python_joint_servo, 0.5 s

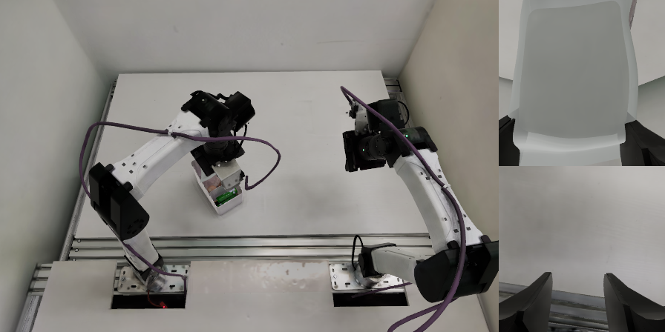R joints 7 68 67 -60 -1 0, 253 -263 202, 48 9 -87, 17 -99 -1, 38. L joints -43 99 100 -86 -17 103, 301 139 233, 25 15 -96, -57 82 -2, 61. Camera -175 21 939, 50 0 -86, -1 -100 -1
right.servo_j([0.124, 1.192, 1.173, -1.043, -0.017, -0.008])
right.gripper.move(0.038)
left.servo_j([-0.747, 1.720, 1.747, -1.510, -0.294, 1.791])
left.gripper.move(0.061)

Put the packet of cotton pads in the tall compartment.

left.servo_j([-0.747, 1.734, 1.715, -1.492, -0.324, 1.804])
left.gripper.move(0.021)
